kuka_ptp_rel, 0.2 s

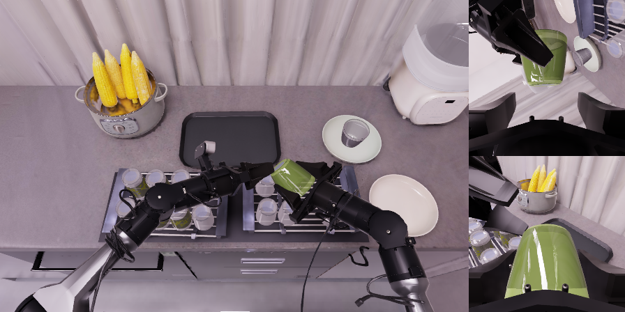R joints 5 65 -59 60 44 109, 307 -133 264, 65 67 -36, 73 -68 6, 71. L joints -36 88 -76 -78 29 19, 313 -59 288, 41 -89 -20, 35 36 -87, 83. Camera 10 -11 859, 51 1 -86, -1 -100 -1

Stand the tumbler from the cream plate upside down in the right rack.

R: PTP_REL {A1 0.25, A2 -0.04, A3 0.01, A4 0.01, A5 -0.50, A6 -0.06}
R: GRIP(59.8)
L: PTP_REL {A1 -0.03, A2 0.07, A3 0.03, A4 -0.25, A5 -0.06, A6 0.18}
L: GRIP(83.3)
